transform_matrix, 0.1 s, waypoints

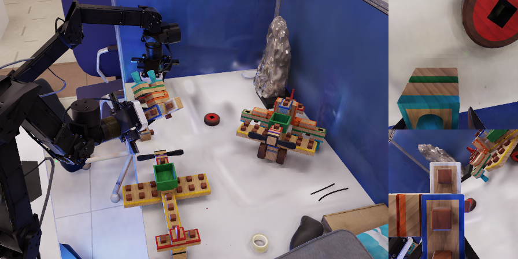R 362 -56 161, 96 25 -10, 11 -70 -71, 31. L 501 306 47, 5 11 -99, -87 49 1, 49. Camera 161 -819 740, 31 71 -63, 92 -40 0
right matrix: 0.245 0.108 0.963 0.362 -0.674 -0.696 0.249 -0.056 0.697 -0.710 -0.098 0.161; gripper: 0.031
left matrix: -0.484 -0.873 0.054 0.501 -0.866 0.487 0.113 0.306 -0.125 0.008 -0.992 0.047; gripper: 0.049

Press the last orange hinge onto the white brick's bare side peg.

right matrix: 0.240 0.105 0.965 0.363 -0.673 -0.698 0.243 -0.057 0.700 -0.708 -0.097 0.161; gripper: 0.000
left matrix: -0.480 -0.875 0.064 0.502 -0.868 0.484 0.110 0.305 -0.127 -0.003 -0.992 0.048; gripper: 0.000
